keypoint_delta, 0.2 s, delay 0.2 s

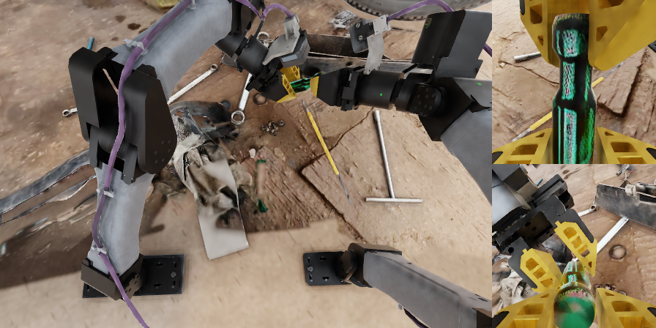R 148 351 293, -71 47 53, 71 42 57, 22. L 108 394 309, 82 47 -33, -36 -3 -93, 25. Camera 584, 2 94 33, 100 -2 0

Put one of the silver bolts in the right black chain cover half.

R500498499504502504497497499 L494498502494500484506501515
